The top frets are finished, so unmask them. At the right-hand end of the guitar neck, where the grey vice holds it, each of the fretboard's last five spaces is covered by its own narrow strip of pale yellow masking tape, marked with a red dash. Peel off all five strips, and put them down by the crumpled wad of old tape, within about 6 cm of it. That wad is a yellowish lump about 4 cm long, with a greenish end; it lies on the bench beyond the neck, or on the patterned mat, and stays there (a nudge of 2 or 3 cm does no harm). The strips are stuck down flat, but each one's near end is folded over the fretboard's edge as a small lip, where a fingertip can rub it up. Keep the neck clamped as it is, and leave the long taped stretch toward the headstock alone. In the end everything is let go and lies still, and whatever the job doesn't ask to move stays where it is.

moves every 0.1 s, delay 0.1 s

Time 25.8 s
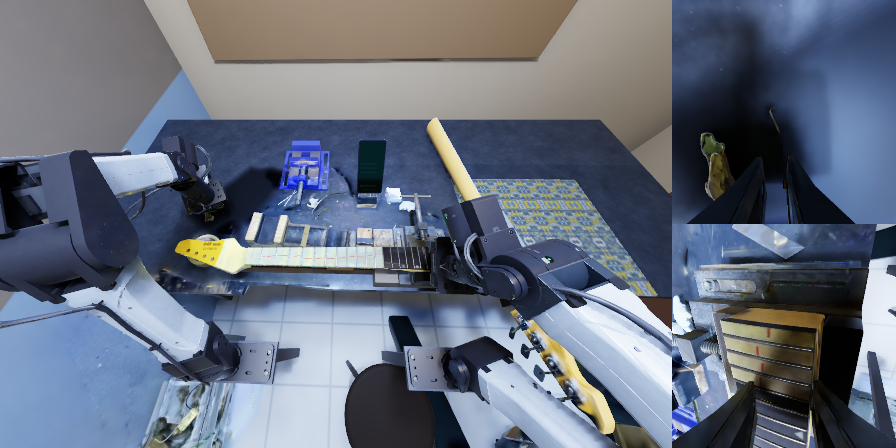C560 R553615291503592539498539408037 L404635344485594529589500545018

R498480506503500502500 L511458499514517502505
R498482505503500502500 L513461498514518501500
R500490503503500501500 L515463496513518501500
R501496501 L515464496514518501500
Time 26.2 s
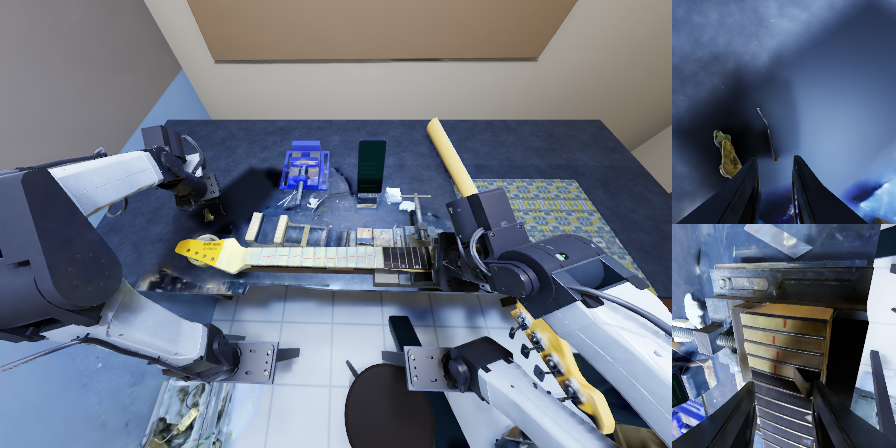C560 R553612292503591541497541409037 L408624344488590542595498531023

R501501499501499501495 L517464496514518501505
R501506498501499501495 L518465495514518502505
R500507497500499501490 L521466495515518502505
R498504498501499501490 L523467494515518501500
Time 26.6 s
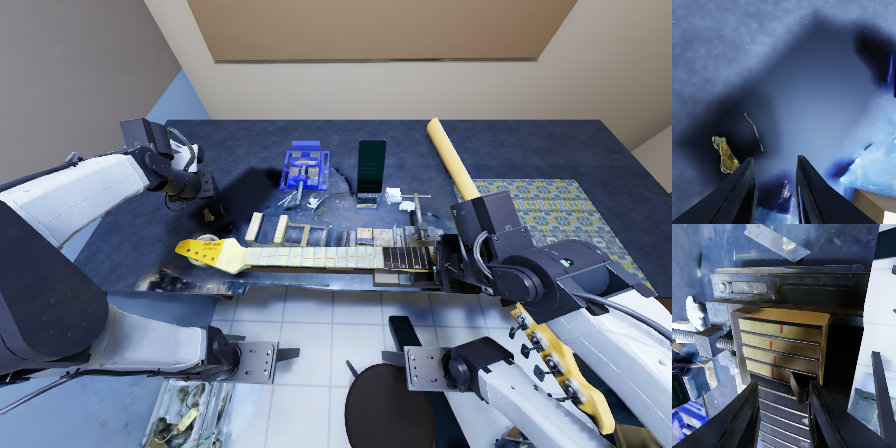C560 R554613291503591541497541409031 L412614342494585553599497516028

R497500500501500502490 L527469493515518501505
R497500499501500502490 L529470494515519501500
R498500499501500502490 L531473492515519502500
R497501499501500501491 L534474492516520502500
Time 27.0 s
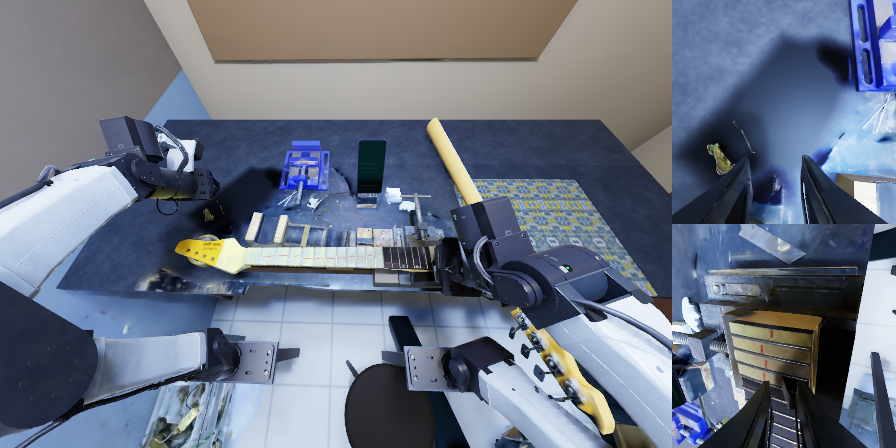C560 R554613290503591542497542409016 L418606339501578562600497502033

R497500500500500501493 L536476492516520502500
R497500501500500501495 L536476492516519501500
R498498502500500502495 L537478492516519501507
R498496502 L537480491516519501507
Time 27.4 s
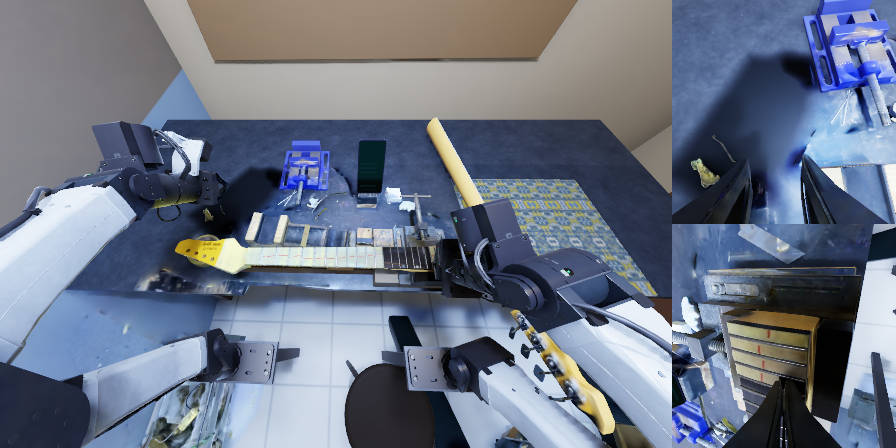C560 R554614290503591542498542409003 L427600336510571569599500486035

R498492504 L538482490517519502500
R497487507 L538483489517519502500
R497480512 L538484489517519502500
R497475516502500501505 L538484490517519502500
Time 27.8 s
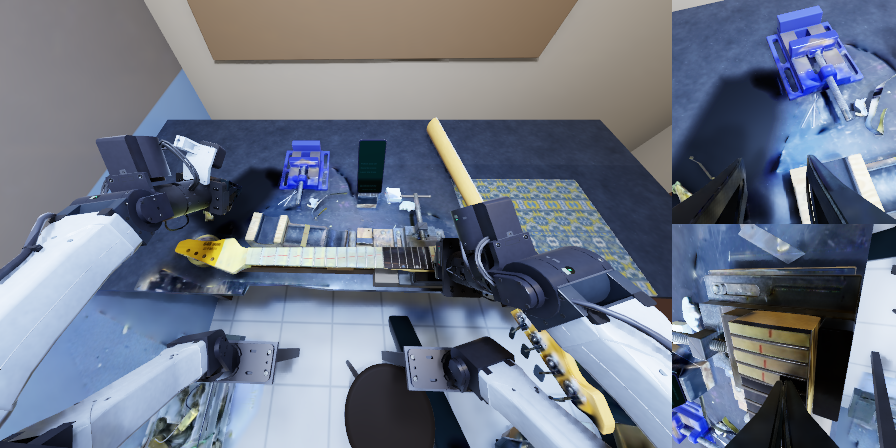C560 R554613290503591541497541409003 L437598332520564574596503471040

R497469523503500501500 L538484491517519502500
R497468528504499502500 L538485490517519501500
R498465531503499502500 L538485491518519501500
R497464531502498502500 L538485491518519501500
